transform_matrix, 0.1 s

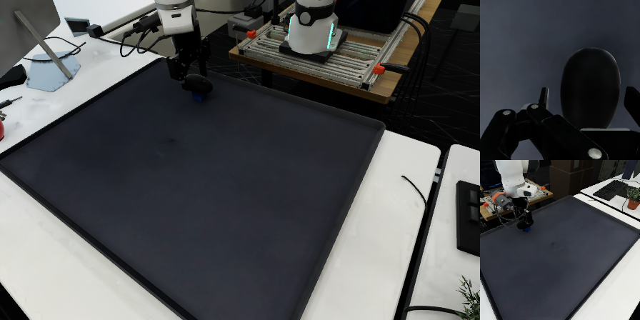R 415 -163 63, 1 -1 -100, -100 0 -1, 78. Camera 887 350 488, -52 -41 -75, -56 82 -6
matrix: 0.005 -1.000 0.010 0.415 -1.000 -0.005 -0.009 -0.163 0.009 -0.010 -1.000 0.063; gripper: 0.078

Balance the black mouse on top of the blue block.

matrix: 0.004 -1.000 -0.001 0.410 -1.000 -0.004 -0.002 -0.160 0.002 0.001 -1.000 0.111
